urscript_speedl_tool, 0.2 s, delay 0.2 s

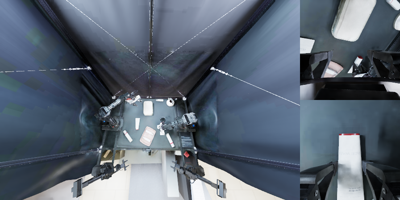R 193 1233 186, 0 98 17, 100 0 1, 47. L -118 986 432, 47 88 -7, 82 -40 42, 61. Camera 1254, 2 90 44, 100 -2 0

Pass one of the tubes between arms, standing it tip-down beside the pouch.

speedl(in_tool([0.023, -0.012, -0.059, -0.03, -0.05, 0.08]), a=5) # right
rq_move(243) # right
speedl(in_tool([0.000, 0.000, 0.000, 0.00, 0.00, 0.00]), a=5) # left
rq_move(0) # left
